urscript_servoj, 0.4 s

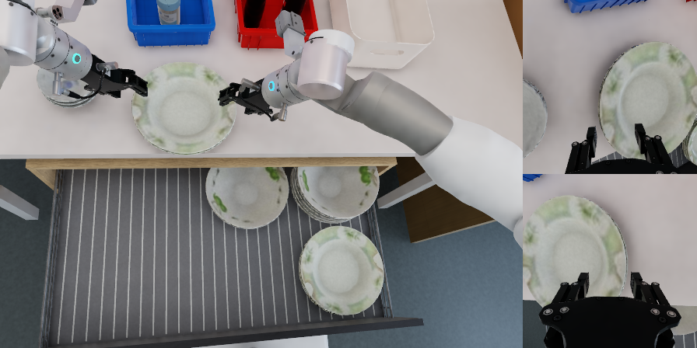R joints 62 3 -70 -65 132 24 -65, 502 115 94, 27 34 -90, -9 -92 -38, 47. L joints -65 54 72 -65 -100 64 -1, 522 310 91, 20 -39 -90, -10 -92 37, 47. Camera 150 195 728, 32 -18 -93, -5 -98 17
servoj([1.0780, 0.0479, -1.2139, -1.1335, 2.3078, 0.4112, -1.1306]) # right
rq_move(89) # right
servoj([-1.1280, 0.9367, 1.2580, -1.1319, -1.7403, 1.1122, -0.0182]) # left
rq_move(88) # left

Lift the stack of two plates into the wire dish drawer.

servoj([1.0604, 0.0119, -1.2464, -1.0494, 2.2613, 0.4176, -1.0585]) # right
rq_move(91) # right
servoj([-1.0964, 0.8983, 1.2767, -1.0853, -1.7087, 1.0546, -0.0534]) # left
rq_move(90) # left
